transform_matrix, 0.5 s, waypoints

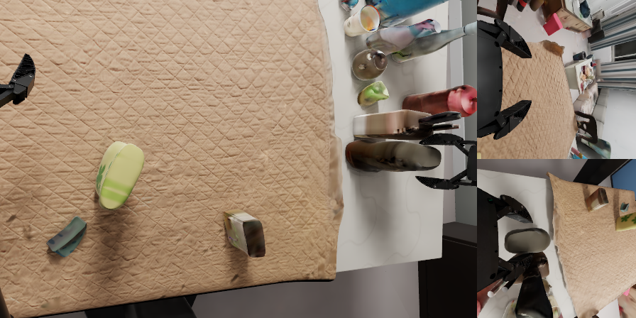R 289 -569 197, 4 40 -92, 99 -11 0, 79. L 478 342 156, 77 -23 -59, -29 -96 -1, 105. Camera 304 187 851, -2 -38 -93, 1 -93 38
right matrix: 0.097 0.994 0.042 0.289 0.911 -0.106 0.399 -0.569 0.402 -0.001 -0.916 0.197; gripper: 0.079
left matrix: 0.562 -0.289 0.775 0.478 -0.176 -0.957 -0.230 0.342 0.808 -0.007 -0.589 0.156; gripper: 0.105

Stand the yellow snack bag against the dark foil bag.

right matrix: 0.095 0.994 0.045 0.279 0.912 -0.105 0.395 -0.579 0.398 0.004 -0.917 0.257; gripper: 0.094
left matrix: 0.526 -0.373 0.764 0.478 -0.281 -0.924 -0.258 0.390 0.803 -0.079 -0.591 0.158
